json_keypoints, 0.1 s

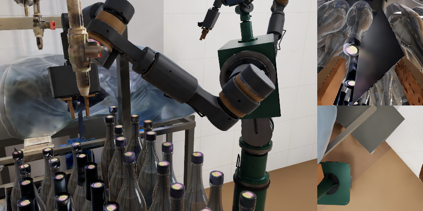R 327 -492 448, 37 3 -93, 2 -100 -2, 72. L 517 400 294, -20 17 -97, -64 -77 0, 37. Base. Head 34 40. Camera -2 1135 606, 32 -89 -31, -94 -34 0
{"right": {"points": [282.0, -495.6, 559.8, 325.7, -446.5, 449.4, 327.5, -538.4, 447.5]}, "left": {"points": [540.2, 380.2, 410.1, 498.1, 378.4, 294.1, 535.0, 422.4, 294.3]}, "base": [0.0, 0.0, 0.000], "head": [0.598, 0.698]}

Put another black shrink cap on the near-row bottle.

{"right": {"points": [282.1, -495.5, 559.9, 325.8, -446.4, 449.4, 327.6, -538.3, 447.6]}, "left": {"points": [527.7, 394.8, 422.7, 487.3, 397.0, 306.8, 522.9, 434.7, 306.7]}, "base": [-0.1, -0.2, 0.001], "head": [0.596, 0.699]}
